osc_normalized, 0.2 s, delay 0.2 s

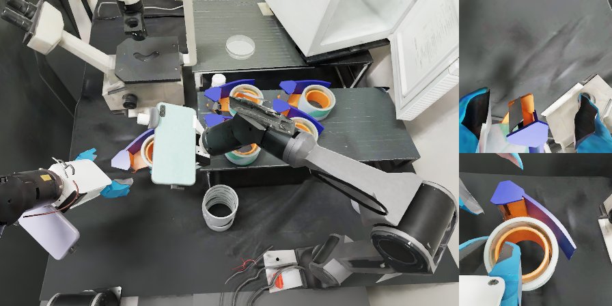R 274 91 149, 23 67 -71, 97 -16 16, 19. L 283 203 142, 50 -13 -86, 71 64 31, 81. Camera -3 5 714, 45 -14 -88, -18 -98 7

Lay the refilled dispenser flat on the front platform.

[0.007, -0.211, 0.256, -0.100, -0.290, 0.064, 1.00, 0.004, -0.001, 0.002, 0.000, 0.000, 0.000, -0.20]
